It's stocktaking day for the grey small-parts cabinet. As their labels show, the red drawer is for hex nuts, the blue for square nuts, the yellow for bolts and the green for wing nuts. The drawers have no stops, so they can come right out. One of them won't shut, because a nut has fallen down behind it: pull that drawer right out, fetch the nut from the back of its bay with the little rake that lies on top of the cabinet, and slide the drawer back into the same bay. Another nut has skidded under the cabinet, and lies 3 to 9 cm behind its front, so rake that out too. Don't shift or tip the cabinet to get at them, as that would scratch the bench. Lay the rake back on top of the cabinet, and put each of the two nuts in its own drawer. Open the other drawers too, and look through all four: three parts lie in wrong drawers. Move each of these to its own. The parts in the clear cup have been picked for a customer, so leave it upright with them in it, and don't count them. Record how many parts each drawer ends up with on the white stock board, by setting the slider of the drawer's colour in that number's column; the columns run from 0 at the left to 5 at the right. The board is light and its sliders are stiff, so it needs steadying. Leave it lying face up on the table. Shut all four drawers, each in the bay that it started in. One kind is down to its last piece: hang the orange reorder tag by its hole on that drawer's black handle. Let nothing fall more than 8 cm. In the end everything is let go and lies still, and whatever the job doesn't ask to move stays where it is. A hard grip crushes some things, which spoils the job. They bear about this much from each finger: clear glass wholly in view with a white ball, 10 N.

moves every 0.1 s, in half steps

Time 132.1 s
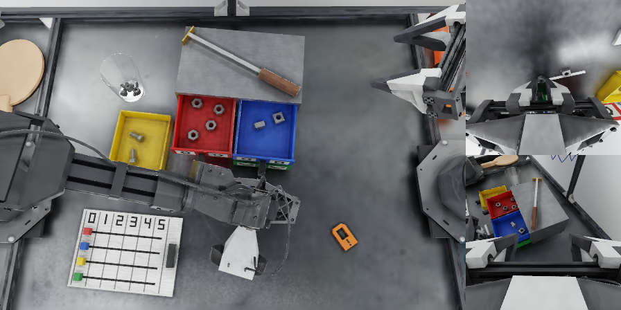C573 R553606317432562540449501414076 L510670279505597525403499526018

L497412503496500500490
L477378507496500500490
L465362510495500498490
L450372530493500499490
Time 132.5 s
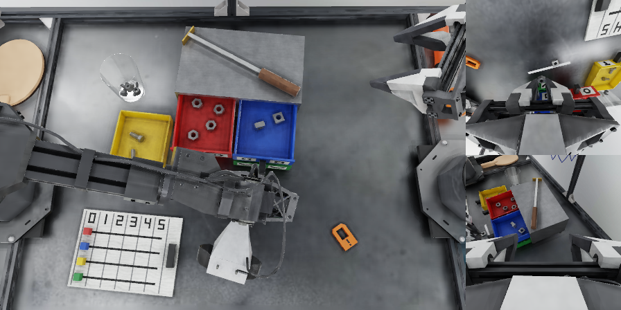C573 R553606317432562540449501414076 L506655278504598522404498526018

L438390548494500500490
L445424575
L457452589496496500490
L464472591
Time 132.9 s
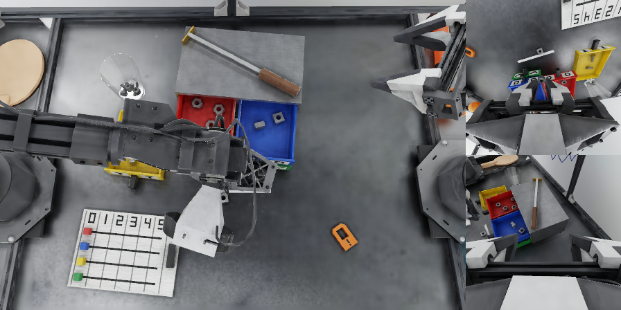C573 R553606317432562540449501414076 L496641287503598517404498527018

L466490590496498502490
L468504585
L476508573498498501490
L484522550
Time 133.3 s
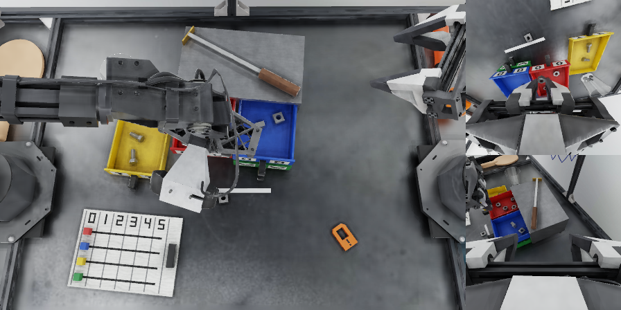C573 R553606317432562540449501414076 L491642299502599515404498527018

L491532530
L497532519
L497522514
L497522514
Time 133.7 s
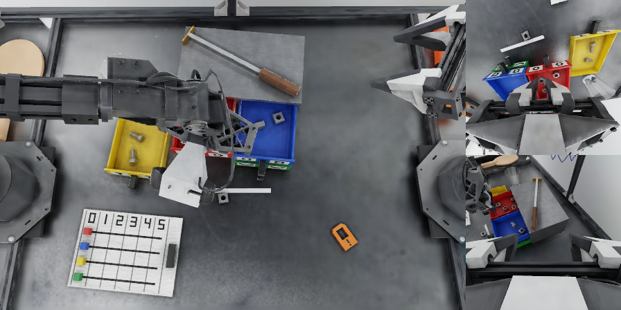C573 R553606317432562540449501414076 L490646300504599515404499527018

L497524514
L497528514
L497526514
L497526514
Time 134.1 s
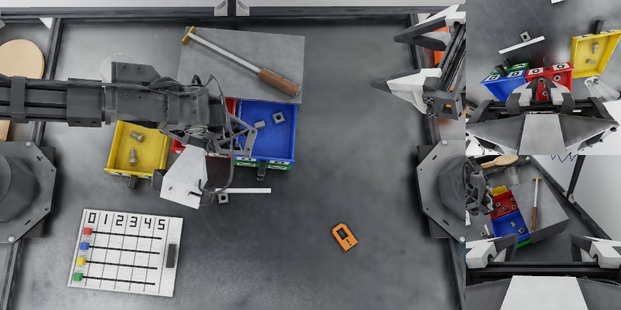C573 R553606317432562540449501414076 L490649300504599515404500527018

L497526514
L497526514
L495520515
L496512517
